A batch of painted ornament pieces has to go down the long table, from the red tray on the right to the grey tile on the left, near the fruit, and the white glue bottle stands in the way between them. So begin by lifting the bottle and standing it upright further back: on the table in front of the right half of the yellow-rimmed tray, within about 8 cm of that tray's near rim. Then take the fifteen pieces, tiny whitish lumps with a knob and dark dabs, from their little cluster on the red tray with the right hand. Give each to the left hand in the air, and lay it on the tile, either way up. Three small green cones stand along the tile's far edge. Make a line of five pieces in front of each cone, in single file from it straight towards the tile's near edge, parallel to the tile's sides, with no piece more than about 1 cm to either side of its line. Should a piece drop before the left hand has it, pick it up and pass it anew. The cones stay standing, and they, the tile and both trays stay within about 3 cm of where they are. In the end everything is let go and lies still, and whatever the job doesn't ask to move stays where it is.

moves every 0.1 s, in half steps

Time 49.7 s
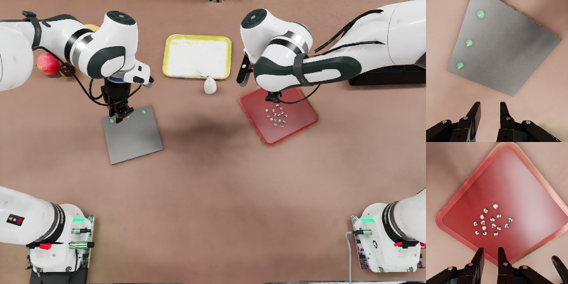C570 R556732376533594491524501597021e614607319 L417726355471591470572500430029e385592293

R544492480500450500500
R528492486504468500500
R516492492506480502500
R508494496506488502500
R506494500508492502500
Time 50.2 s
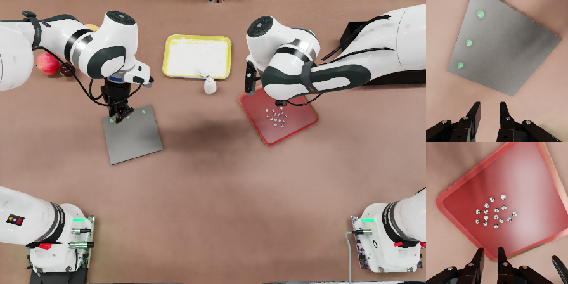C570 R561732374535594494509503600021e616604315 L417726355471591470572500430029e385592293

R504494502508494502500
R504494502508494502500
R504492498506496502500
R504494498
R502494498
